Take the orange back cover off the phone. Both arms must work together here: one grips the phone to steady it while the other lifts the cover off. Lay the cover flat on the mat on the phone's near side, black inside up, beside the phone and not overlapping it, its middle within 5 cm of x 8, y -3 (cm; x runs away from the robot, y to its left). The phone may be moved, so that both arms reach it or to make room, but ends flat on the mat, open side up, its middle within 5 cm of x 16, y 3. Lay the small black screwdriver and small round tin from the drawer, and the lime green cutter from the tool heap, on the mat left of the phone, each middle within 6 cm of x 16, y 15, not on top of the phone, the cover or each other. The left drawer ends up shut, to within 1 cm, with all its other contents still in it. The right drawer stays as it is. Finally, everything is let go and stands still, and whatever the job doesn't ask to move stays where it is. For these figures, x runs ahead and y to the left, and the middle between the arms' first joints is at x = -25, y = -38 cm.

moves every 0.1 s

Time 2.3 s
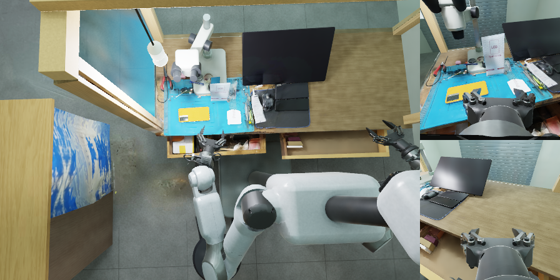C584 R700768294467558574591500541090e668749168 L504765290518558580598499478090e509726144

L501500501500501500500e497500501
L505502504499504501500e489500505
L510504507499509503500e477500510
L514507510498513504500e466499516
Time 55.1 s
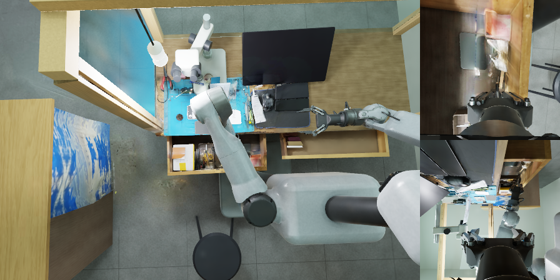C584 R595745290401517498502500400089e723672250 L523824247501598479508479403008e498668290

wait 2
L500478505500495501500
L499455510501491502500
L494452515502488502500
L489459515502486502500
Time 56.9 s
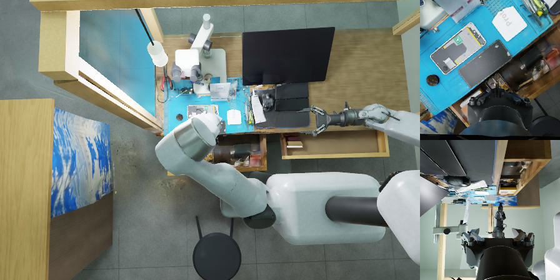C584 R595745290401517498502500400089e723672250 L498781275501600492582495443008e484623255

L472497519502488502500e506497503
L468497522502488503500e509497506
L466498521501489503500
L466500520501489503500
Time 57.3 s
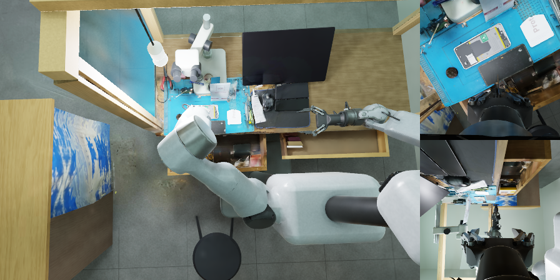C584 R595745290401517498502500400089e723672250 L487780283500600494590497457008e485622256

L466501521502489503500
L477501514501493502500e506502510
L476501514501492501500e508503512
L471501517501490502500
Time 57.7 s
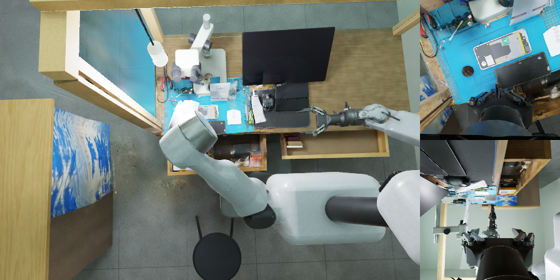C584 R595745290401517498502500400089e723672250 L476780290499600496596500471008e486624259

L464501521502489503500
L477500514501493502500
L476500514501492502500e506506512
L472501518501490502500e507508516
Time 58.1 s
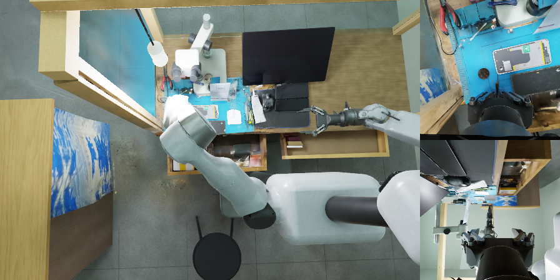C584 R595745290401517498502500400089e723672250 L466780297498600498599502484008e486627262

L464501521501489503500
L476500514501493502500
L477502515501492502500
L473505518501489502500e505514518
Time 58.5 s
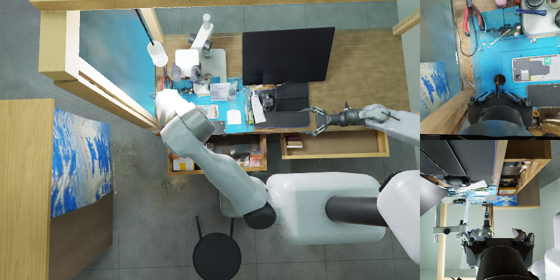C584 R595745290401517498502500400089e723672250 L457781302495600498600504495008e485630265

L472505520502490502500e508515520
L479513514501495502500
L488521509
L496518505
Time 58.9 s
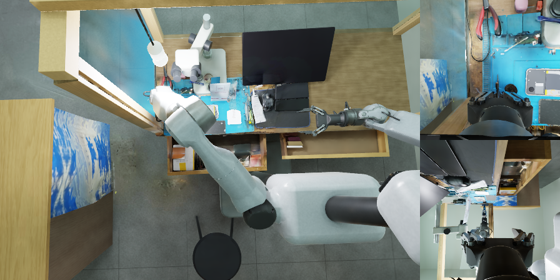C584 R595745290401517498502500400089e723672250 L450786308494600499600506504008e486638271

L497510504e508510513
L498507503e511507513
L497504499
L497502499
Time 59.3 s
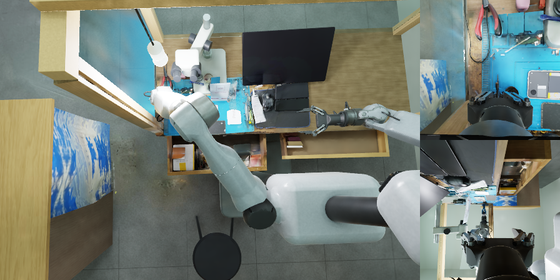C584 R595745290401517498502500400089e723672250 L449789309494600499600506504008e489640275

L498500500500500501514
L499500500500500501510e508501507
L499500500500500500506e510502508
L499501498
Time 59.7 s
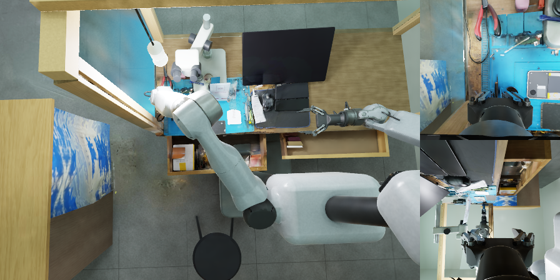C584 R595745290401517498502500400089e723672250 L450789309494600500600506504018e491640276

L497486499
L499470499
L500476501
L501492500
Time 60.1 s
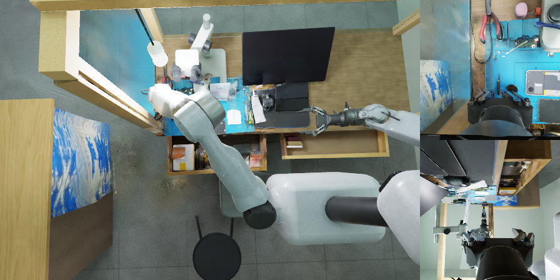C584 R595745290401517498502500400089e723672250 L449782309494600500600506504018e492635274

L502500497
hold
hold
hold
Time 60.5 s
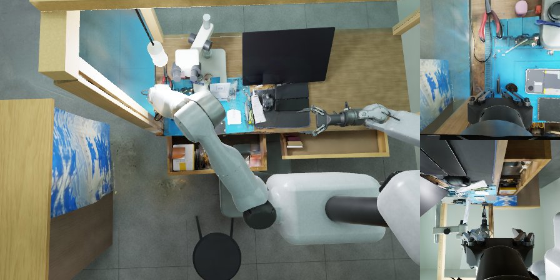C584 R595745290401517498502500400089e723672250 L449782309494600500600506504018e492635274

hold
hold
hold
hold
L513497494504500501500
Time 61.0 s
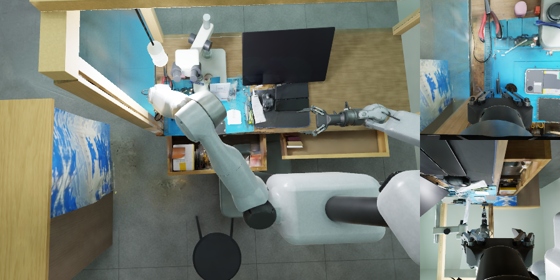C584 R595745290401517498502500400089e723672250 L450782309493600501600507504018e493634274

L526494488508501502500
L535492481508501502500
L524495485505500501500
L526496488504500500500
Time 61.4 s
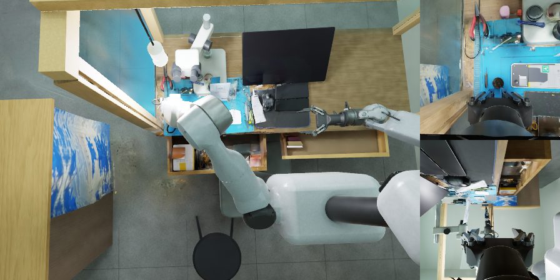C584 R595745290401517498502500400089e723672250 L460779304491599512600509504018e495625269

L530496492505500501500
L538496491505501500500
L525498494503501499500e499491490
L525499497e499494493
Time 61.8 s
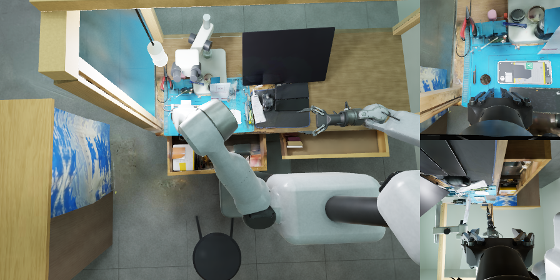C584 R595745290401517498502500400089e723672250 L470778301490598517600509503018e497621265

L531499502502500500500
L540500502
L526500500
L526500501501501499500e498498496
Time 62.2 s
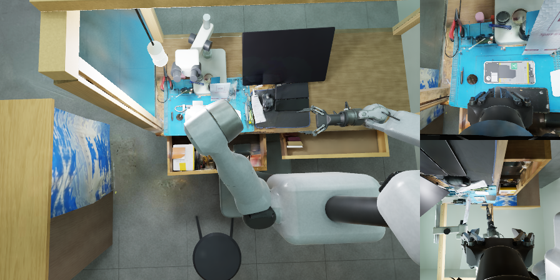C584 R595745290401517498502500400089e723672250 L482778301490598519599509504018e500619265

L531500503502500499500e496498495
L540500502502501498500
L526500501
L526500501501501499500
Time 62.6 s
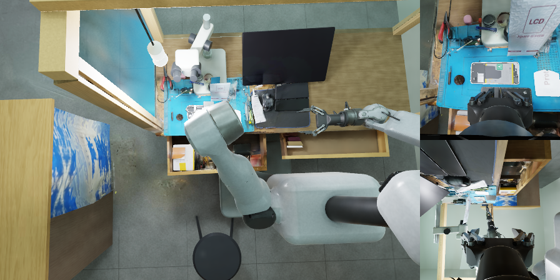C584 R595745290401517498502500400089e723672250 L494778302492597521600508504018e500619265

L532500502502500499500e492503497
L540501501e488505497
L528500501
L527500502502501499500
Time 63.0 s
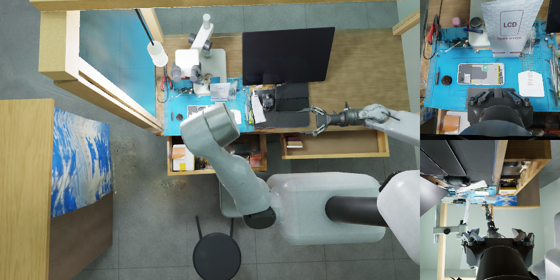C584 R595745290401517498502500400089e723672250 L506778303492597523600507504018e497620265

L531500501e491508502
L539501499501501499500e487511502
L528501500
L527501500502500497500
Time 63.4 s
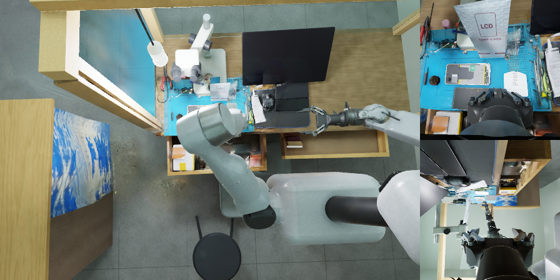C584 R595745290401517498502500400089e723672250 L518778303493596526600506504018e495623266

L532500501503498496500e482515501
L538500500502498495500e477521502
L527500500501499496500
L527500501502499497500
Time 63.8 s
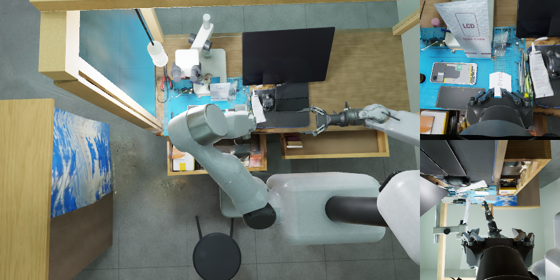C584 R595745290401517498502500400089e723672250 L528778303497596528600501507018e490628267

L532500501503498496500e485524507
L536500499502499496500e480530507
L527500499501498496500
L523500500502499497500
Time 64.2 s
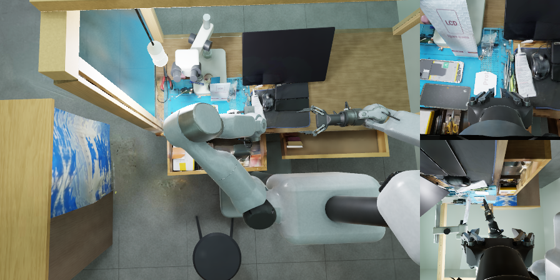C584 R595745290401517498502500400089e723672250 L541778303501595532599495510018e485637270

L520500501502499498500e489522505
L519500499501499498500e484527503
L517500500501499497500
L514499501
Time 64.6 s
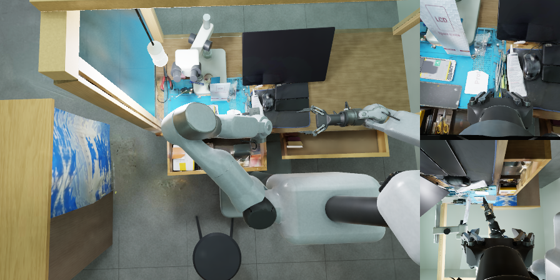C584 R595745290401517498502500400089e723672250 L548778303503594533599493512018e482645272

L510500501e489519500
L508500501501499499500e484524498
L508500501
L507499502
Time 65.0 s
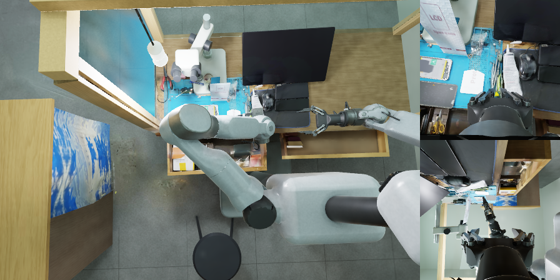C584 R595745290401517498502500400089e723672250 L551778303504594534599491512018e479651272

L506499501e492515499
L506500501501500499500e489519497
L505500501
L502499501
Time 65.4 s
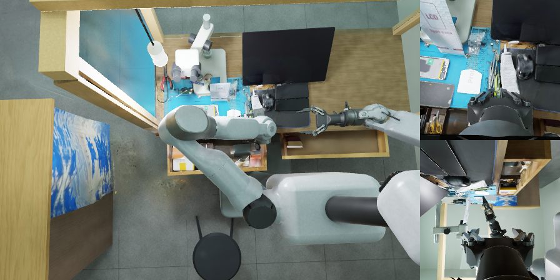C584 R595745290401517498502500400089e723672250 L553778303505594534599490512018e477655272

Le497505498
Le497505498
hold
hold
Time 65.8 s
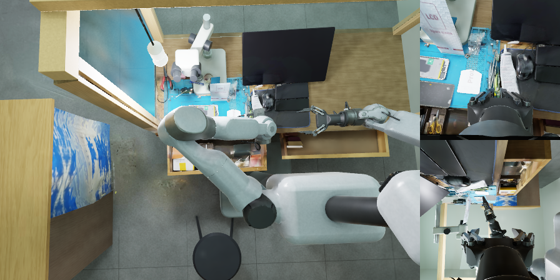C584 R595745290401517498502500400089e723672250 L553778303505594534599490512018e476656272

hold
L500510505
L500521509500502500500
L499522508
L498517505e498519503
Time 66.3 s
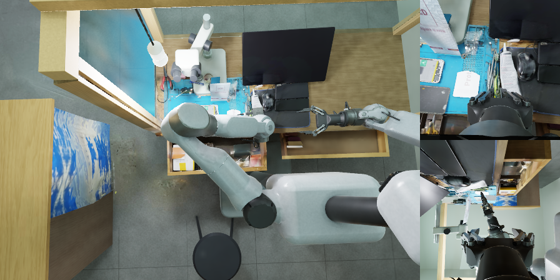C584 R595745290401517498502500400089e723672250 L553784306506594535599490510018e478659275

L499512505e495518501
L499510504
L499505504
L500502502
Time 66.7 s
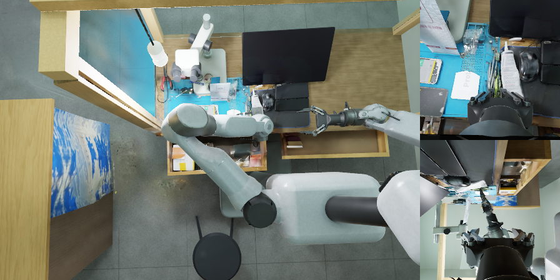C584 R595745290401517498502500400089e723672250 L553787307505594534599490510018e477664275

L500501501500500500495
L500501501500500500495e495508497
L500501501500500500492e494509496
L499501501500500500493
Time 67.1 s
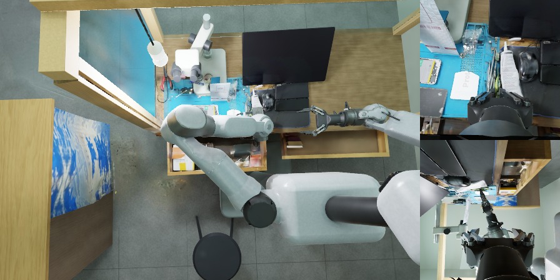C584 R595745290401517498502500400089e723672250 L553788307506594534599490510011e476665275

L499496499500500500494
L499491497500500500495
L499481492500500500495
L499473490500500500495
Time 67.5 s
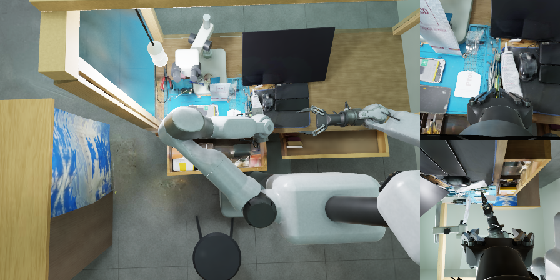C584 R595745290401517498502500400089e723672250 L552783305505594534599491511010e474664273

L501481494500501500505e489500488
L502493499e493506494
hold
hold
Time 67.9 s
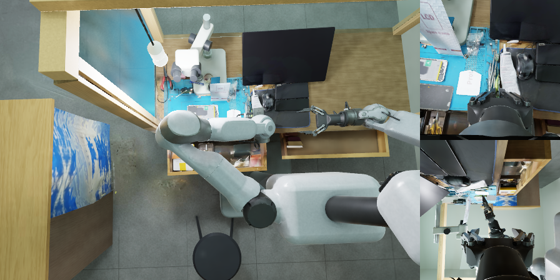C584 R595745290401517498502500400089e723672250 L553780304506594534599491510010e472663270

hold
hold
hold
hold
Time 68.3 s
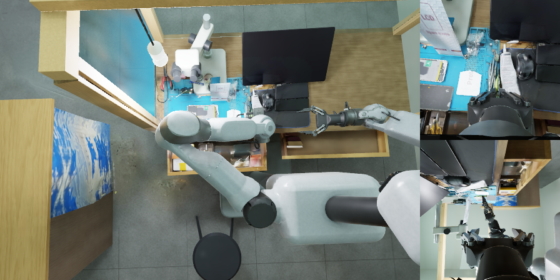C584 R595745290401517498502500400089e723672250 L553780304505594534599491510010e472663270

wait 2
L486496501
L471492502
L465491504
L465494502499501503500
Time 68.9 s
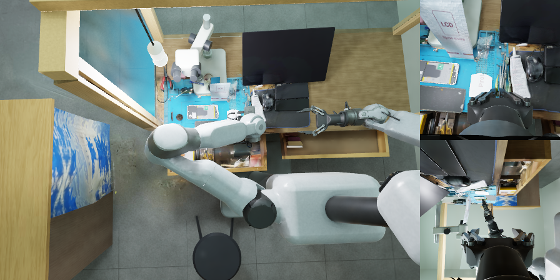C584 R595745290401517498502500400089e723672250 L542777305505594533599492509010e464662259

L464497501498503507500
L463498503498504508500
L462499504498503508500
L461500503498503508500
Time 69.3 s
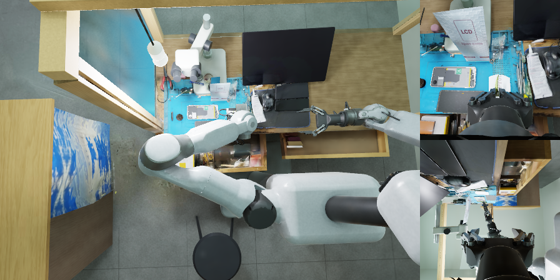C584 R595745290401517498502500400089e723672250 L527777305497595530600503502010e459661250

L462500502498503508500
L462500502499503507500
L462500503499503506500
L463501501498502505500
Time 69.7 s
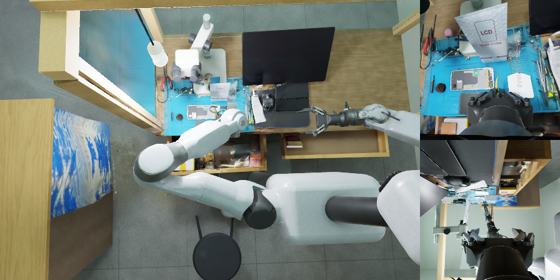C584 R595745290401517498502500400089e723672250 L514777305489595528599512497010e456661243

L463500502499500503500
L463500502e491502470
L463500502e492502468
L461500502
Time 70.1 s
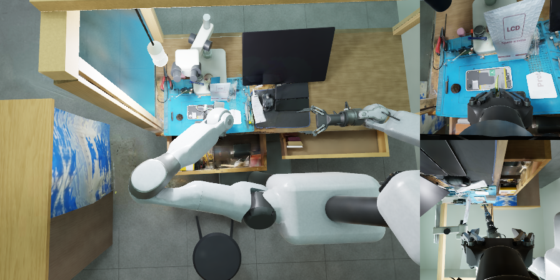C584 R595745290401517498502500400089e723672250 L497777306487595527599515495010e452663230

L462500502
L463500502e497501475
L464501506e502482489
L460500509501498500500
